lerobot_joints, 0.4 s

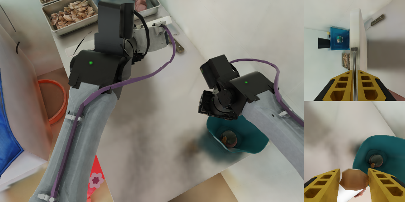R joints 17 96 85 -64 12 35, 353 -157 164, 30 -12 -95, -34 -94 1, 44. L joints -19 104 115 -41 -7 70, 500 81 358, 85 -16 -50, -52 -18 -83, 4. Camera 90 68 750, 47 -5 -88, -11 -99 0
{"right_j1.pos": 17.1, "right_j2.pos": 95.6, "right_j3.pos": 84.7, "right_j4.pos": -64.0, "right_j5.pos": 11.7, "right_j6.pos": 35.3, "right_grip.pos": 47, "left_j1.pos": -18.7, "left_j2.pos": 104.2, "left_j3.pos": 114.9, "left_j4.pos": -40.8, "left_j5.pos": -6.9, "left_j6.pos": 69.7, "left_grip.pos": 4}

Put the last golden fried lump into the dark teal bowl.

{"right_j1.pos": 3.2, "right_j2.pos": 90.8, "right_j3.pos": 61.5, "right_j4.pos": -48.6, "right_j5.pos": 8.6, "right_j6.pos": 31.9, "right_grip.pos": 41, "left_j1.pos": -18.8, "left_j2.pos": 104.2, "left_j3.pos": 115.0, "left_j4.pos": -38.3, "left_j5.pos": -7.1, "left_j6.pos": 69.8, "left_grip.pos": 0}
